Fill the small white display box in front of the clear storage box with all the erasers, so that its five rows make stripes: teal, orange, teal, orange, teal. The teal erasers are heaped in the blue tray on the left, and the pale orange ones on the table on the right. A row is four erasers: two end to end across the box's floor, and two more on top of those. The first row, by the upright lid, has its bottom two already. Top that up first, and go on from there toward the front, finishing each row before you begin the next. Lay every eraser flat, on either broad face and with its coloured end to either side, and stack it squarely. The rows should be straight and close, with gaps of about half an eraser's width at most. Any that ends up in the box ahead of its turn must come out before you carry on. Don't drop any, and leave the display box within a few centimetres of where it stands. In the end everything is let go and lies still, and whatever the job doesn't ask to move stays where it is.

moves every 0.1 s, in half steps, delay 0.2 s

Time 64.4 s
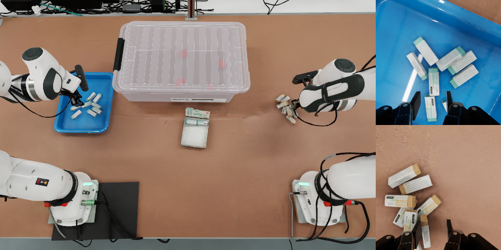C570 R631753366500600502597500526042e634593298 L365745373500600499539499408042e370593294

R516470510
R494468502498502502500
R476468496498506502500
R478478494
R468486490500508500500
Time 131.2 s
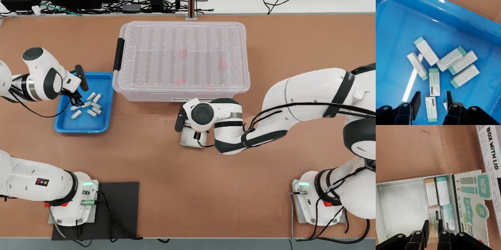C570 R509745339501597524526477594018e595605299 L365745373500600499539499408042e370593294

hold
R502496498
R504496498
R504496498
R504496498
R504496498
R504496498
R504496498
R504504500500498502490
R504510502500494502490
R504518502500492502490
R504526504500490504490
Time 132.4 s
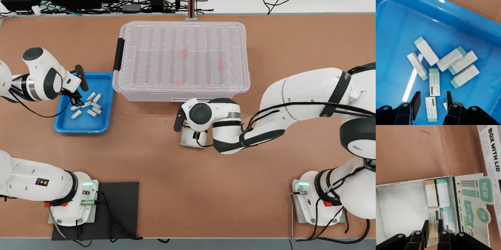C570 R509746340502597524525476594018e594606299 L365745373500600499539499408042e370593294

R502530504498490504490
R502536506498492504490
R504534504498492502490
R504532504496494502490
R508528502496496500490
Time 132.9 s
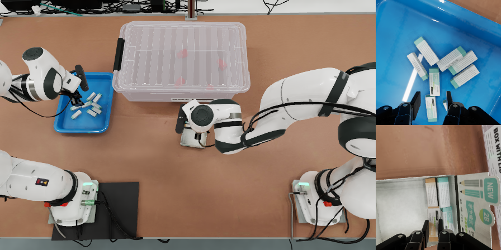C570 R510748340501597525520475595018e594606300 L365745373500600499539499408042e370593294

R510522504498496498490
R510518504
R512516502498500498490
R512514502
R512512500498504498490
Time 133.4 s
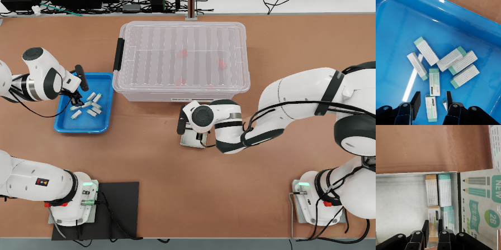C570 R511751341503597525517475595018e593607301 L365745373500600499539499408042e370593294

R510512500
R508512500
R506510500
R504510500
R504510500
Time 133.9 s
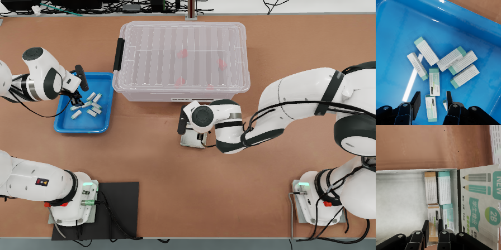C570 R512751341504597525517475595018e593608301 L365745373500600499539499408042e370593294

R502508498
R500506498
R498504498
R498502498
R496500498
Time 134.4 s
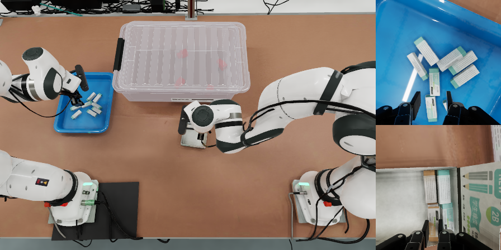C570 R513752341505597524517475595018e593608301 L365745373500600499539499408042e370593294

R496500498
R496500498
hold
hold
hold
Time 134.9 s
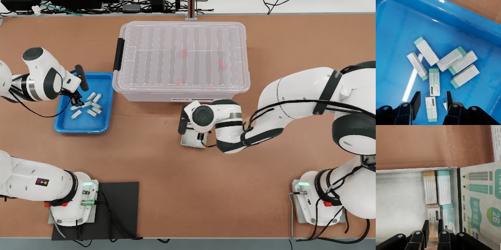C570 R513753341504597524518476595018e593608302 L365745373500600499539499408042e370593294

hold
R500500498500500500514
hold
hold
R500500498500500500495
R500488496500500500490
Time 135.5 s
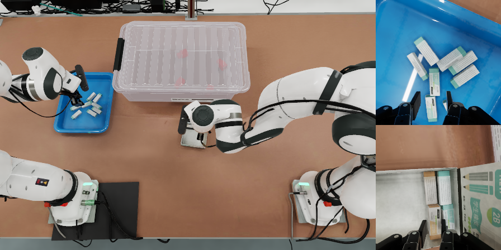C570 R513753341504597524518476595029e593608302 L365745373500600499539499408042e370593294

R500476494500500500491
R502442490498498500500
R506410488498494500500
R538404488496488498500
R576412488494484496500
